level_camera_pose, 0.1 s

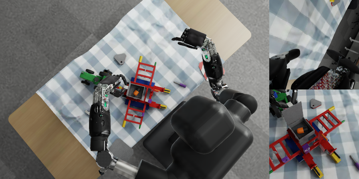R 214 962 350, -69 69 24, -69 -72 8, 50, tips 15 12 146, -2 86 141, -2 40 81, -17 39 79, -33 39 78. L -44 933 109, 68 71 -17, 25 -1 97, 16, tips 4 33 145, 19 74 135, 14 40 79, 28 40 75, 44 41 72. Camera 1104, 0 99 10, 100 0 0
R554741338431569524431428508050t500500500i500500500m500500500r500500500l500500500 L489733277568571483525499597016t500500500i500500500m500500500r500500500l500500500

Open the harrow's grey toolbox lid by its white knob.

R554741338431569524431428508048 L487734278574565482524500597009
